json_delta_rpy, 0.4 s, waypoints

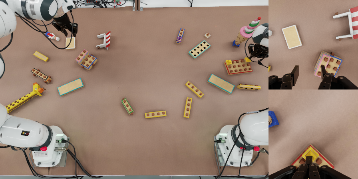R 496 -723 68, 0 0 -100, -61 -79 0, 1. L 580 417 201, -1 0 -100, -18 -98 0, 50. Camera -89 23 1038, 35 1 -94, 0 -100 -1

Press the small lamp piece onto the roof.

{"right": {"position": {"x": 1.0, "y": -2.1, "z": -10.3}, "rotation": {"roll": 0.1, "pitch": -0.2, "yaw": 0.0}, "grip": 0.00}, "left": {"position": {"x": 0.0, "y": 0.1, "z": -0.1}, "grip": 0.55}}
